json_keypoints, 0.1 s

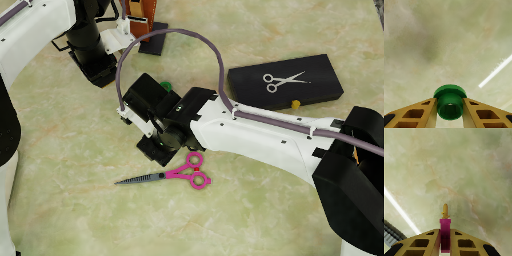R 272 47 47, 21 26 -94, 79 -61 1, 7. L 422 174 75, 4 -1 -100, -80 -60 -3, 22. Camera 2 3 707, 42 -4 -91, -2 -100 4
{"right": {"points": [246.1, 15.1, 159.4, 261.0, 55.1, 46.4, 282.6, 38.4, 46.6]}, "left": {"points": [416.6, 175.7, 194.9, 405.2, 161.8, 74.4, 438.5, 186.7, 75.6]}}

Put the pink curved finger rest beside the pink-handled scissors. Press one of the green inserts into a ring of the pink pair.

{"right": {"points": [244.8, 16.2, 158.9, 261.8, 53.3, 45.6, 277.7, 41.2, 45.7]}, "left": {"points": [416.4, 175.8, 194.7, 413.7, 168.3, 74.6, 429.7, 180.3, 75.1]}}
